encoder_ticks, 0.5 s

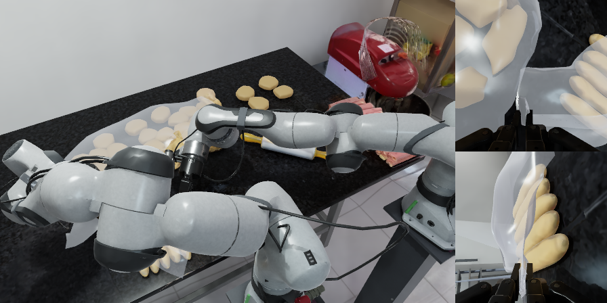R joints 49 96 -32 -15 100 91 -29, 371 407 58, -68 62 -39, 37 -16 -91, 10. L joints -96 -51 128 -98 27 109 79, 461 635 67, -14 -39 -91, -82 -48 33, 9. Camera -327 629 1057, 61 -34 -72, -49 -87 0
2608,3142,1683,1872,3190,3081,1722,10,955,1463,3504,929,2358,3292,2944,9

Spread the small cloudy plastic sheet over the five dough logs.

2606,3140,1695,1869,3183,3078,1713,0,952,1455,3503,937,2356,3284,2937,0
